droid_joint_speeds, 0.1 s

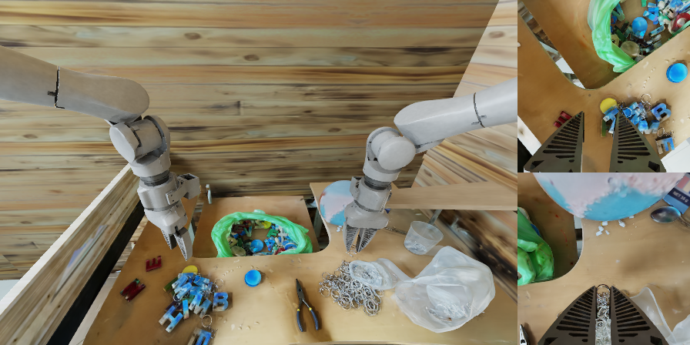R joints 51 -48 -146 -103 164 -37 -45, 304 -258 112, 0 -1 -100, -6 -100 1, 22. L joints -56 53 141 -113 -133 60 27, 257 247 154, 1 0 -100, -55 -84 0, 54. Base. Camera -114 22 645, 84 1 -54, 1 -100 0

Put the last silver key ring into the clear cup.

[0.01, 0.00, 0.00, -0.01, 0.01, 0.00, 0.00, 0.88, 0.00, 0.00, 0.00, 0.00, 0.00, 0.00, 0.00, 0.54, 0.000, 0.000, 0.00]
